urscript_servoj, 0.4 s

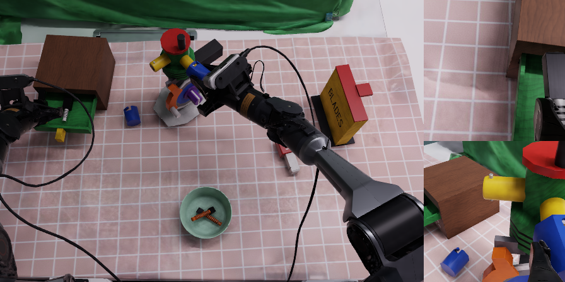R joints 26 103 -71 -67 -21 58, 440 15 211, 63 70 -33, 75 -67 0, 35. L joints 16 91 -56 -24 20 30, 408 390 119, 65 6 -76, 9 -100 0, 13. Camera 10 -3 912, 37 -1 -93, 1 -100 1
servoj([0.4523, 1.8019, -1.2316, -1.1697, -0.3648, 1.0147]) # right
rq_move(166) # right
servoj([0.2830, 1.5884, -0.9703, -0.4245, 0.3528, 0.5177]) # left
rq_move(223) # left

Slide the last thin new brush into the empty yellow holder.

servoj([0.4479, 1.7988, -1.2299, -1.1725, -0.3664, 1.0185]) # right
rq_move(255) # right
servoj([0.2575, 1.5415, -0.9857, -0.4998, 0.4637, 0.6677]) # left
rq_move(255) # left
